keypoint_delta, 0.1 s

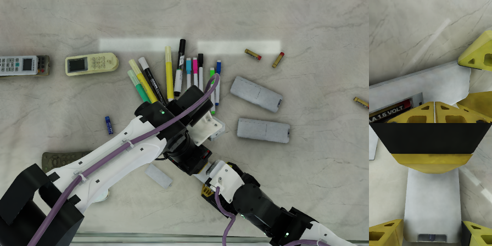R 57 833 35, -58 67 47, 63 0 77, 44. L 18 811 68, 36 89 -27, 66 -45 -60, 0. Camera 847, -1 98 20, 100 1 0

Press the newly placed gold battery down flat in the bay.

R500500500507500508493500492 L487514504482510509480507510
